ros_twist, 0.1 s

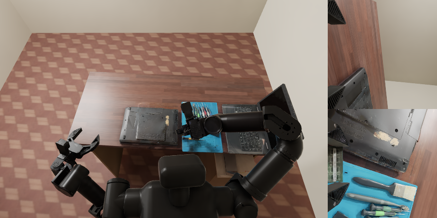R 398 -64 73, 39 12 -91, 29 -96 0, 66. L 378 438 122, 90 -36 -25, -38 -93 -1, 103. Camera -91 44 1098, 52 0 -85, -1 -100 -1

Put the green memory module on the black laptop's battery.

right_twist: {linear: {x: 0.108, y: 0.088, z: 0.010}, angular: {x: -0.03, y: -0.04, z: -0.24}}
right_gripper: {position: 0.026}
left_twist: {linear: {x: 0.000, y: 0.000, z: 0.000}, angular: {x: 0.00, y: 0.00, z: 0.00}}
left_gripper: {position: 0.103}
